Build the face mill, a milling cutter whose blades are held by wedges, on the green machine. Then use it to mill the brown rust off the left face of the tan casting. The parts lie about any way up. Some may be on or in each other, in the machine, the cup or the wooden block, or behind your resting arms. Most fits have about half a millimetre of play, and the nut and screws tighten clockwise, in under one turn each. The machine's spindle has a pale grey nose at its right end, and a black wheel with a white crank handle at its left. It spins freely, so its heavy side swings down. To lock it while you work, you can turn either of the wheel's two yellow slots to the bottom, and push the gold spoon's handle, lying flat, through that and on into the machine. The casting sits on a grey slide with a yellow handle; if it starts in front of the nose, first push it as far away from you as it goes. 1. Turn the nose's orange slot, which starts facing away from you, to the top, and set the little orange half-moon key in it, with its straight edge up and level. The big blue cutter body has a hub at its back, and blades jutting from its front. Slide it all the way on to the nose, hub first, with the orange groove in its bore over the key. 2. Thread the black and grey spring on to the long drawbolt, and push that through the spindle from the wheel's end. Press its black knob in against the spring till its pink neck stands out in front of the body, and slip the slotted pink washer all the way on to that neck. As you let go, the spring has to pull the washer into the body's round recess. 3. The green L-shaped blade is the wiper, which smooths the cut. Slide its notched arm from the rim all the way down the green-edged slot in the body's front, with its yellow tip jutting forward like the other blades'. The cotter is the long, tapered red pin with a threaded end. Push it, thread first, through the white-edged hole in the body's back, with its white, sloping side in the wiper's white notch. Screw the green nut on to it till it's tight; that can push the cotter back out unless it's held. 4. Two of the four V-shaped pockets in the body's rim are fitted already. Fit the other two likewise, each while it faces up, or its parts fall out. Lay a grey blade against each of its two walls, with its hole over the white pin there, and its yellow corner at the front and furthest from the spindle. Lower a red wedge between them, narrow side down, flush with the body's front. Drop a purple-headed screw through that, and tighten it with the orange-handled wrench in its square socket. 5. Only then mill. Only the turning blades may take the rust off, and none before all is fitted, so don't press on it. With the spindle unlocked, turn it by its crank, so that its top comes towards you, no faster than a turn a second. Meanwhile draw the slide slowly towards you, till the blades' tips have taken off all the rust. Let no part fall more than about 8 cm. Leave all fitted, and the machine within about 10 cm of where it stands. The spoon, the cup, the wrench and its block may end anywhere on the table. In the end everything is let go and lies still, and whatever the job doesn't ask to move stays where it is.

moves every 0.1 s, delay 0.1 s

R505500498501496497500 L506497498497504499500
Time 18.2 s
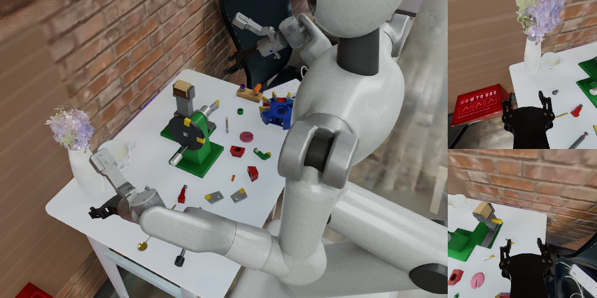C547 R502705542421559518520498598071e608697481 L423706398439559553567503574071e533698352

R511500496502492495500 L512493496495507499500
R518500495504489491500 L517488493492511499500
R522499494505486489500 L522486493490514498500
R523499494506485489500 L522485491488515499500
R523500495506485489500 L523485491489515499500e485469446
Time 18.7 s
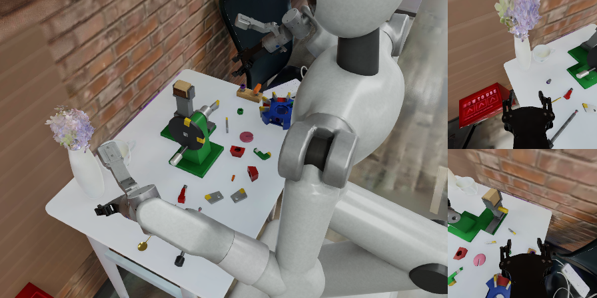C547 R510705538428569505498491600071e617690493 L432701395453569555581510557071e529692337

R524500494505485489500e530466537 L523485491489514498500e485463447
R524499495505485489500e529460538 L523488489487514498500
R526501496507485487500 L524487492488515498500
R524501495506485488500 L523486491489515498500
R523499494506485489500 L522484490489515499500e488455466
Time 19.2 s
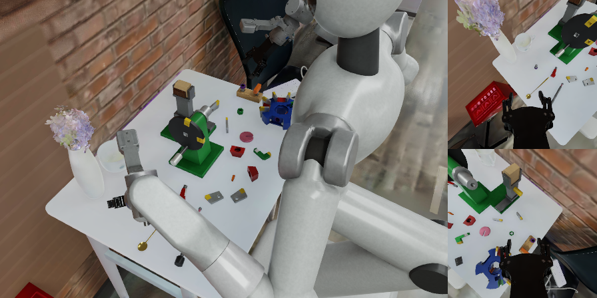C547 R521705534443582493469486594071e629673508 L444694391471581552594514531071e521674317

R523499494505485488500e515455527 L522485490489514499500e489449467
R523499494505484488500e514451527 L522488490488514499500
R526501497506484488500 L522490491488515499500
R522501496504488490500 L522495494489515498500
R516501496504491492500e504468512 L522501496489515498500
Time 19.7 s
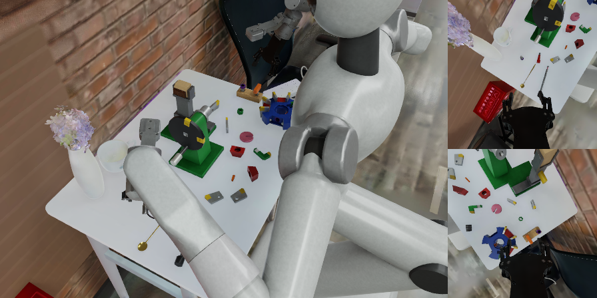C547 R533704531463592487443488581071e634656518 L456688387486590541599514503071e516653305

R508500497502494496500e504472510 L515515502492510498500
R505502500501498497500 L506524507496505499500
R502502501 L504525508498503499500e493480499
L502519506498502500500e493477499
Re503485503 L501513500
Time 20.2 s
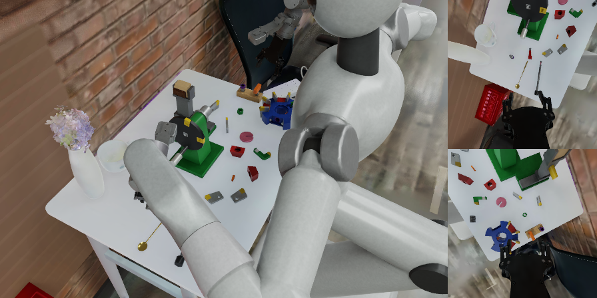C547 R535704530467593487439489578071e635649521 L460696390491593536599513492071e512642303

Re503481504 L501511501
R503503501 L500510503
L499509502
L498508501
Re502486502 L498507500
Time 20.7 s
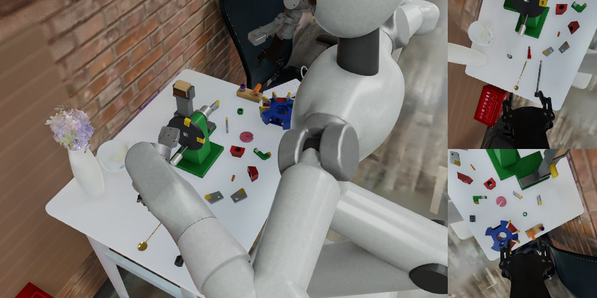C547 R535705530467594487439489578071e635645522 L460701392491593535599513491071e510637303

Re502484503 L498506500
R502502500 L498506501e495488501
L497506501e494487502
L498505499
L498503498
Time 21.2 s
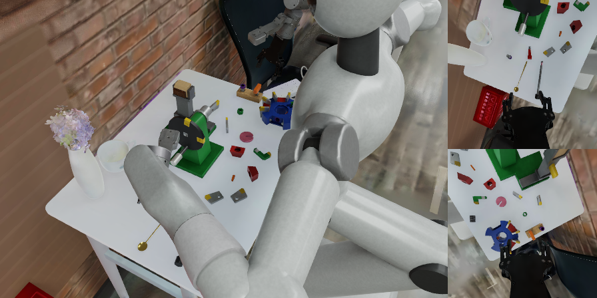C547 R535705530467594488439489578071e635642523 L460704393491593535599513491071e508633304

L498501499
L498500499
hold
hold
hold
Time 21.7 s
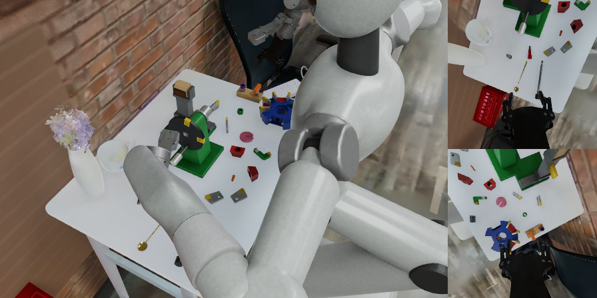C547 R535704530467594487439489578071e635641523 L459704392491593535599513491071e508634304

hold
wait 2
L502507500504503500462
L504513501507506500462
L507520502512507500460
L508523501514509502473e532536496
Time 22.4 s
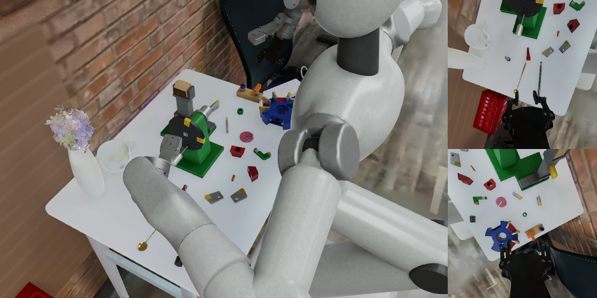C547 R535704530467594487439489578071e635641523 L460708393493591542598515485035e512640303

L509527500514509501485
L508528500514510500495
L504533504506511501500
L500536508498511502500
L498522507497508502500
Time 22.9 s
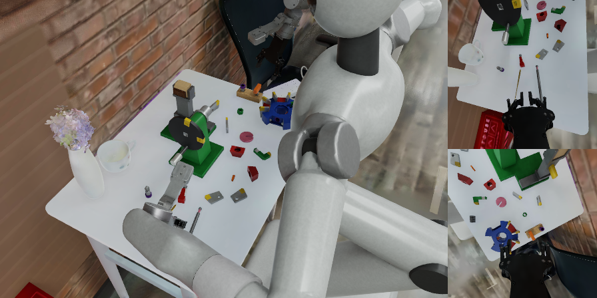C547 R535704530467594487439489578071e635641523 L464724395502581558592521467015e517651304

L493513509492505502500
L490513512485505502500
L488508518484504502500
L487504520485502503500
L488504519485502503500
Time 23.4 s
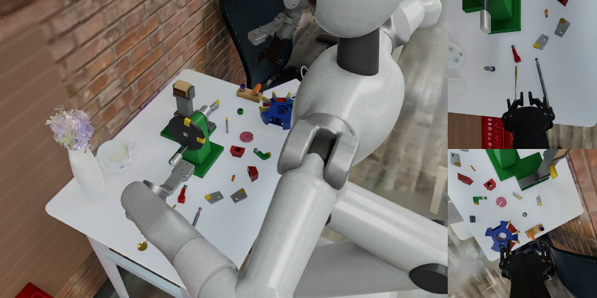C547 R535704530467594487439489578071e635641523 L460732399503594534589513456015e505658313

L490504517485502502500
L493501513491502501500e475498520
L494501511493502501500e477491515
L491503504491501502500
L495502509492501501500
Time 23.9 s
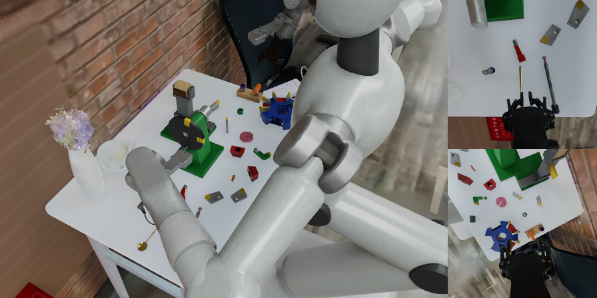C547 R535704530467594487439489578071e635641523 L456734404502599514587505452015e493662325

L496502508493501501500
L496501505496501501500
L496501504496501501500
L497502504494500501500e484487512
L496501506494501501500
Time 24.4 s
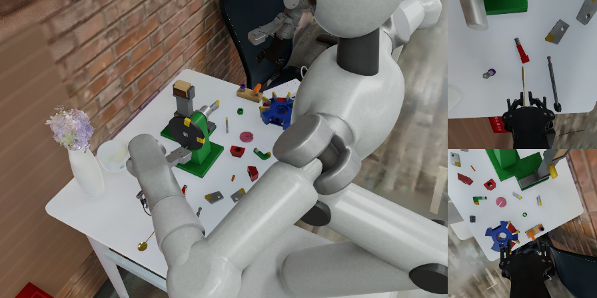C547 R535704530467594487439489578071e635641523 L455736406501600503587501451015e487659332

L495500505496501501500
L498500503
Le497495502
hold
hold
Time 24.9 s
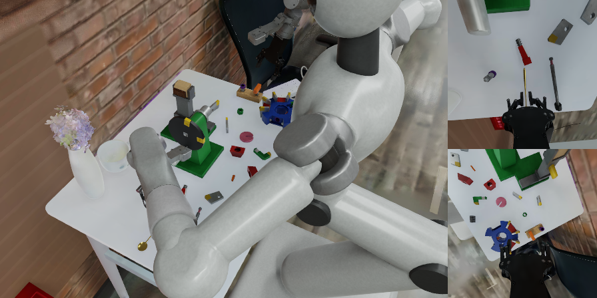C547 R535704530467594487439489578071e635641523 L454736407501600500587499450015e483656335

hold
hold
hold
L502507502
L502513502
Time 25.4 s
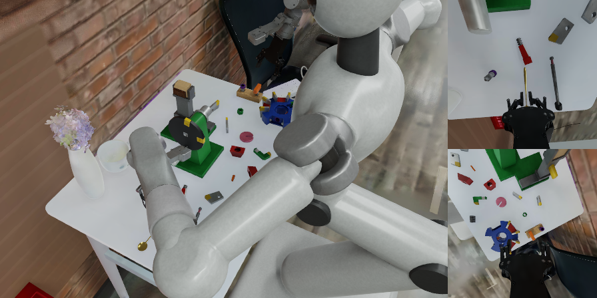C547 R535704530467594487439489578071e635641523 L454736407500600500587500450015e482656335

L504515502
L503512501e495493503
L502507501e493488503
L498504498
L499505499
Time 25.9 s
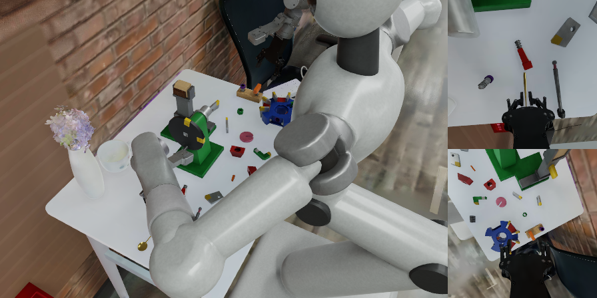C547 R535704530467594487439489578071e635641523 L455741408500600500587500450015e481655337

L501507500
L502507501e496494503
L502507501e495492503
L498504499
L499502500
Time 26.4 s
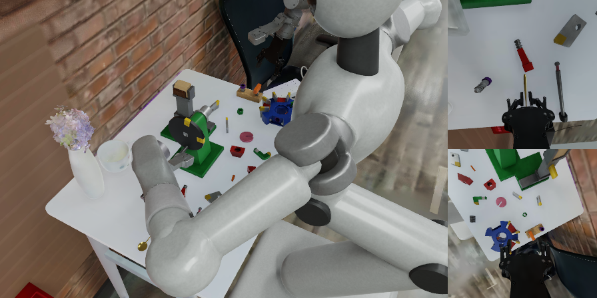C547 R535704530467594487439489578071e635641523 L455744408500600500587500450015e480654338

hold
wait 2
L501502500
L500503500
L501504500
L501504500
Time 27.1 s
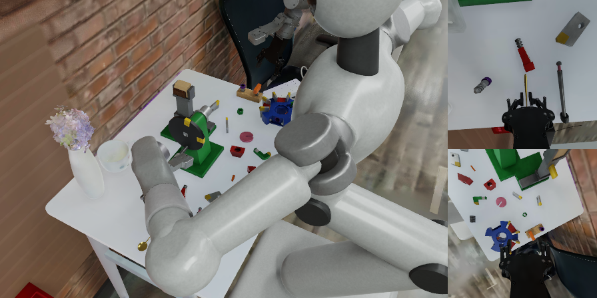C547 R535704530467594487439489578071e635641523 L455745408500600500587500450015e480654338

L500500500
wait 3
L500501500500500500495
L500502500500500500495
L501504500
L501504500
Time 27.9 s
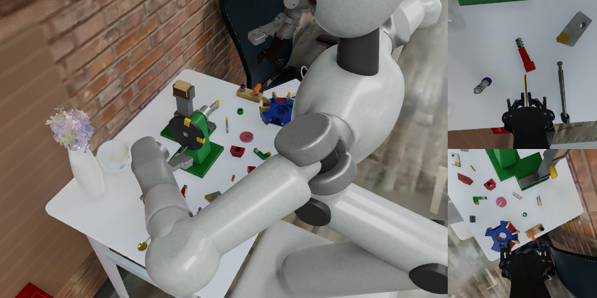C547 R535704530467594487439489578071e635641523 L454745408500600500587500450009e480653338

L501503500e497494502
L501502500e496492502
L500500497
L501499497
L501499498500500500492
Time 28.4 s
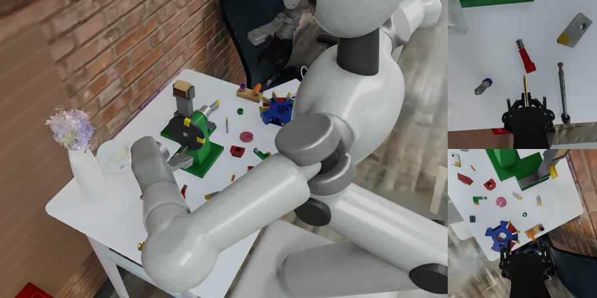C547 R535704530467594487439489578071e635641523 L454745408500600500587500450008e479652339

L501500499500500500492
L502500501500500500495
L502500501500500500495
L502500501500501500495
L502505501
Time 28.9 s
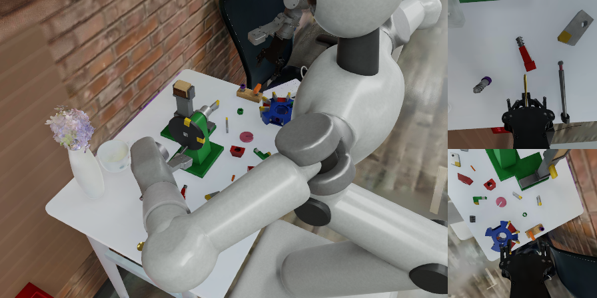C547 R535704530467594487439489578071e635641523 L454746408500600500587500451006e479652338

L501506501
L501505500
L501503498
L501503497
L502503497
L501502497
L501502497
L500500500
hold
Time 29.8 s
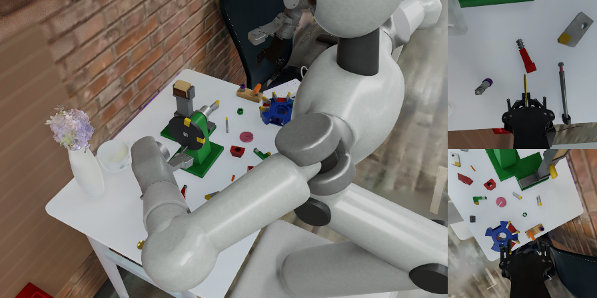C547 R535704530467594487439489578071e635641523 L454746409500600501587501450006e479652339

hold
L498500498
L498500498
L498500499
hold
hold
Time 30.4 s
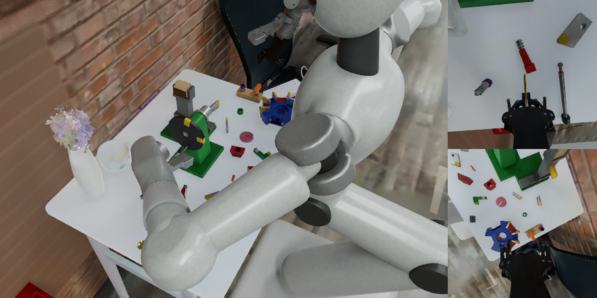C547 R535704530467594487439489578071e635641523 L454746409500600500587500450006e479652339

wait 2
L500496500
L500492500
L500485500
L502480502
L501486503
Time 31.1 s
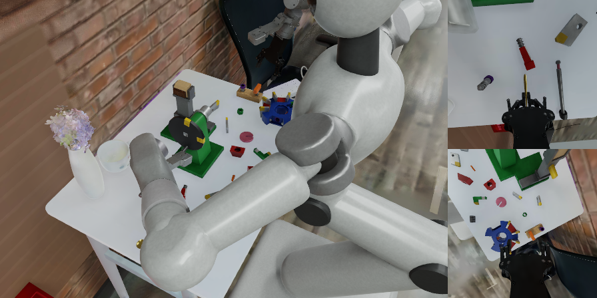C547 R535704530467594487439489578071e635641523 L454742408500600499587499451006e478650339

L500494503e499493498
L501498502e499494498
L501498501
L502499501
L503499502
